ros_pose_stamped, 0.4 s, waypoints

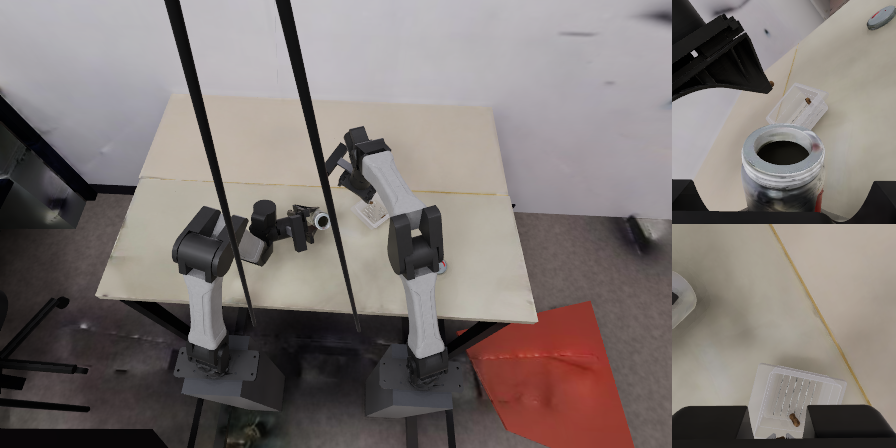R 453 -112 116, 24 9 -97, 84 -51 16, 7. L 422 37 66, 45 -86 -22, -70 -19 -69, 44. Camera -127 -39 996, 49 2 -87, 5 -100 1
right_pose: {position: {x: 0.4528, y: -0.1121, z: 0.1160}, orientation: {x: 0.861, y: 0.493, z: 0.126, w: 0.019}}
right_gripper: {position: 0.0071}
left_pose: {position: {x: 0.4221, y: 0.0366, z: 0.0659}, orientation: {x: 0.461, y: -0.631, z: 0.617, w: 0.093}}
left_gripper: {position: 0.0436}

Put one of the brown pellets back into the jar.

right_pose: {position: {x: 0.3444, y: -0.0210, z: 0.1848}, orientation: {x: 0.916, y: 0.279, z: 0.280, w: -0.073}}
right_gripper: {position: 0.0000}
left_pose: {position: {x: 0.4221, y: 0.0366, z: 0.0659}, orientation: {x: 0.462, y: -0.631, z: 0.616, w: 0.092}}
left_gripper: {position: 0.0000}
